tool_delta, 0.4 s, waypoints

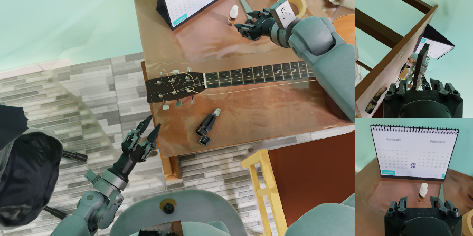R 188 1119 517, -41 75 52, 77 -2 64, 50. L -67 1167 222, 54 5 84, -42 -85 33, 50. Camera 1245, 0 98 20, 100 0 0

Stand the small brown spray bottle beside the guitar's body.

R504511505498501506501 L500500500500500500501
